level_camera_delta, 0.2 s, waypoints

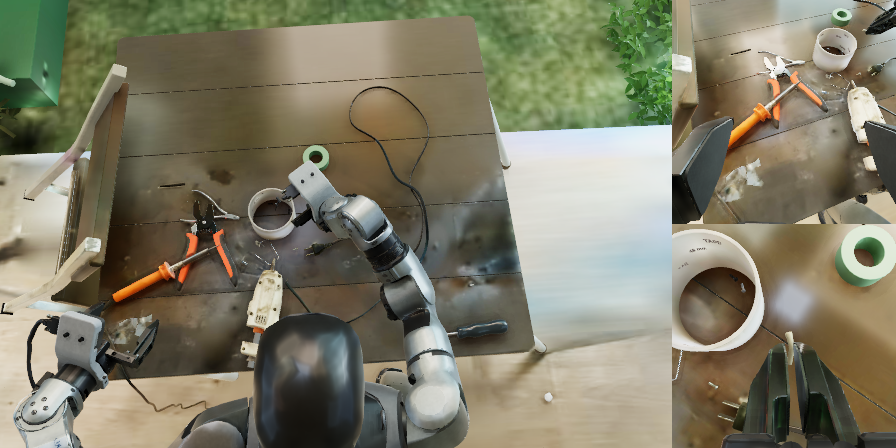R -54 915 338, -35 83 43, 79 2 61, 4. L -312 765 112, 27 55 79, 95 -2 -31, 82. Camera 976, -1 95 31, 100 1 0

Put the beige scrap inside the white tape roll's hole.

R481493502504505500496 L500500500
